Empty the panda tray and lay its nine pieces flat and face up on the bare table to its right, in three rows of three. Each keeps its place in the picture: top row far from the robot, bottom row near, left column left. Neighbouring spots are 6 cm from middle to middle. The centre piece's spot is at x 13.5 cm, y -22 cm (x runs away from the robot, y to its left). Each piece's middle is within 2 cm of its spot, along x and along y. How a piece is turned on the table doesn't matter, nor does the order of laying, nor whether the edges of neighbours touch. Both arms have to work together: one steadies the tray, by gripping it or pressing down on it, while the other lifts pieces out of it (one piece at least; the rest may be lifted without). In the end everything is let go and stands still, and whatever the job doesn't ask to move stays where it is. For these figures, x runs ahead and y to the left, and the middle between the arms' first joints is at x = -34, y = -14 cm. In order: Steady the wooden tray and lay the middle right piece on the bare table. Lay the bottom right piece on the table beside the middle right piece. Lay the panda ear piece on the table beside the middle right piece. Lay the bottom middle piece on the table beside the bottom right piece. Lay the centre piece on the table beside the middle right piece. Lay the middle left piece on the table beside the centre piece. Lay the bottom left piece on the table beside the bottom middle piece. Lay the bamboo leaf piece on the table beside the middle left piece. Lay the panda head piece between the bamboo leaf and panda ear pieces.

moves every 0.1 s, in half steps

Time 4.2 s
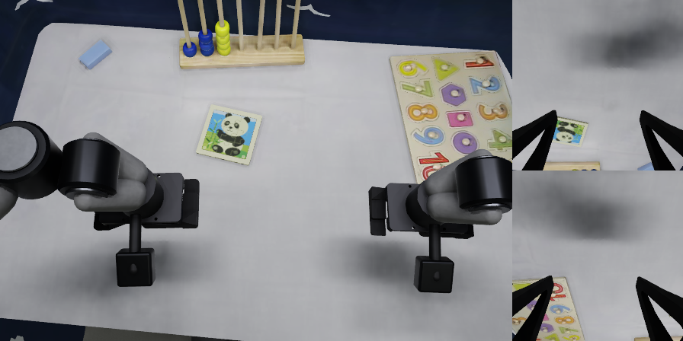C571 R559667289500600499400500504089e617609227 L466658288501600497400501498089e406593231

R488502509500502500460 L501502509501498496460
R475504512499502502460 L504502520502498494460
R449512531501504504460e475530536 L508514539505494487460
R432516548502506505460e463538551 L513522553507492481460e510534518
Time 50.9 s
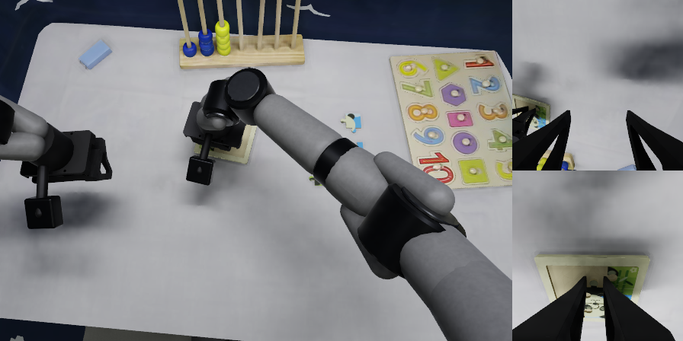C571 R485696334504600505403502526018e542611274 L435669308518598499402518502060e410590240

R501504496
R501504496
R501504496
R501504496
R501502496
hold
R501504496
R504504499
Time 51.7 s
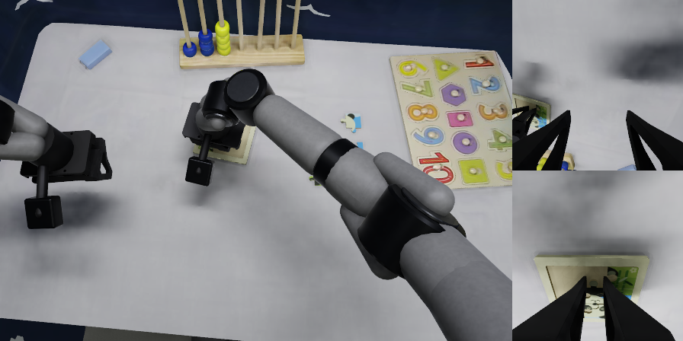C571 R485696334503600505403502525018e542611274 L435669308518598499402518502060e410590240

hold
hold
R500500500500500500488
R500500500500500500488
R500500500500500500495
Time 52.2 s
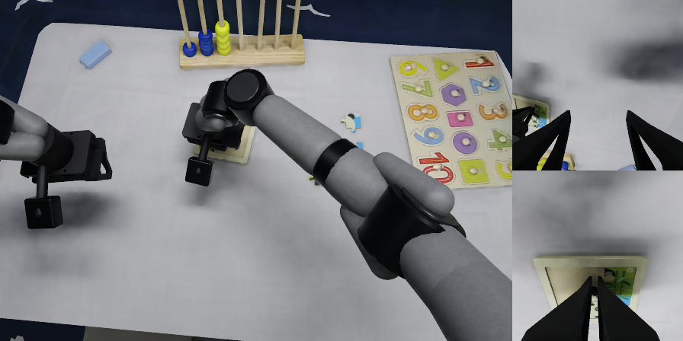C571 R485696334503600505403502525006e542611274 L435669308518598499402518502060e410590240

hold
R503496503
R505492504
R505484504500500500506
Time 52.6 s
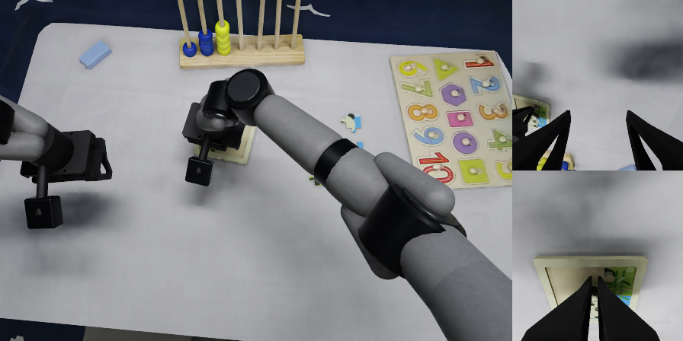C571 R485696334503600504403502526006e543611274 L435669308518598499402518502060e410590240

R509478505
R527476503501496498500
R543472504503494499500
R585482498503490499500
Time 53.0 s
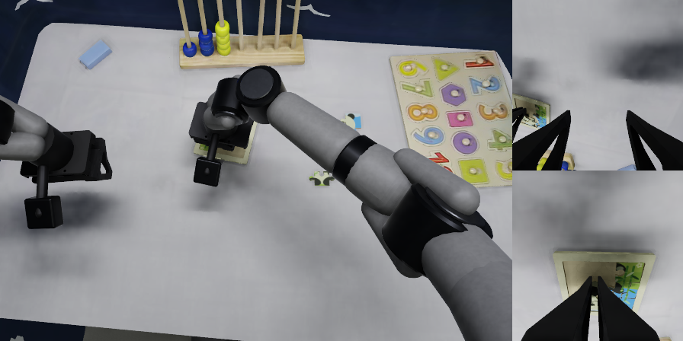C571 R490692332502600504402501521006e551610274 L435669308518598499402518502060e410590240

R615490493503488497500
R646496489501486496500
R652494489503484499500
R643496491502484501500e604484470
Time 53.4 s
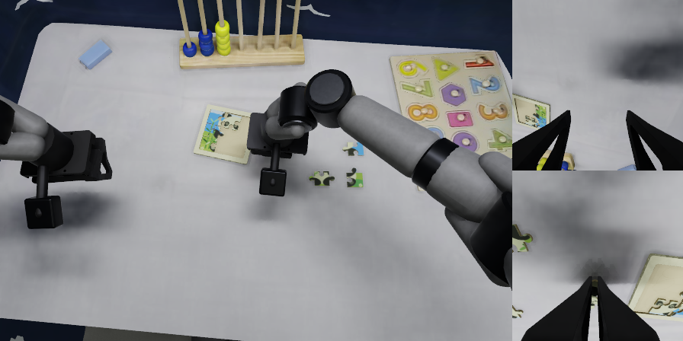C571 R516693328503600504401503510006e572608271 L435669308518598499402518502060e410590240

R630498490503484499500e585488468
R592502496502488501500
R565504497502492501500
R530506504
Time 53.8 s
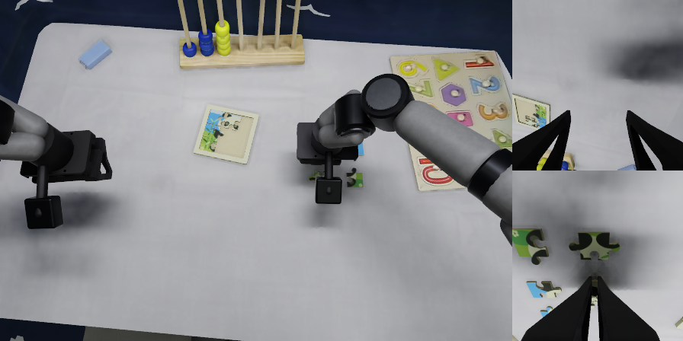C571 R533695326504600505400503503006e583606266 L435669308518598499402518502060e410590240

R509506505
R498506506
R497504509
R497498509
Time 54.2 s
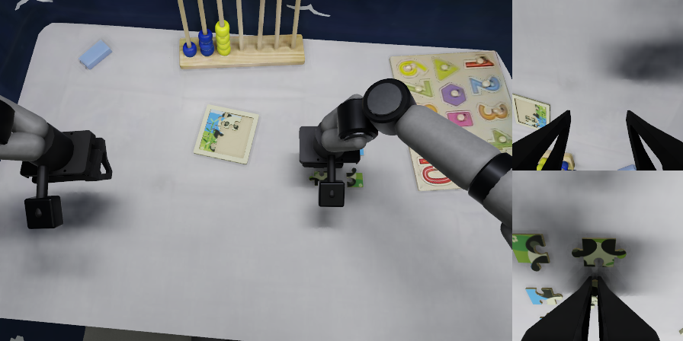C571 R534697326503600505400503502006e583607266 L435669308518598499402518502060e410590240

R497494509
R497494508
R497496508
R495494507
R497496508
R497496508
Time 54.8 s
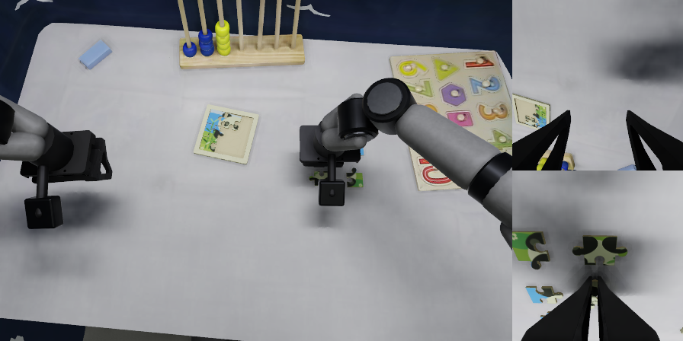C571 R534697326503600505400503502006e583607266 L435669308518598499402518502060e410590240

R496496505
R497496503
R499496504
R497496501
R497498501
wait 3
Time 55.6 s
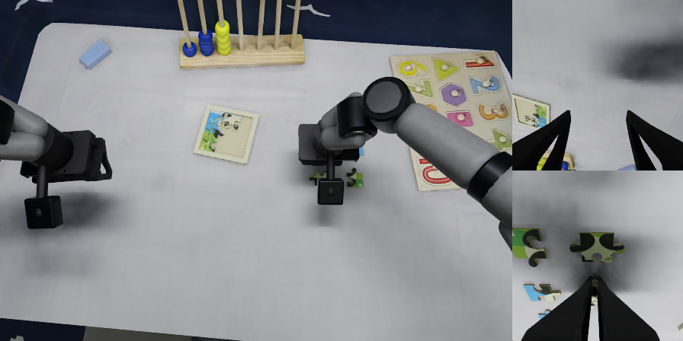C571 R534696327503600506400503502006e583607266 L435669308518598499402518502060e410590240

R502500501500500500514
R503500499500500500513
R500500500500500500509
hold
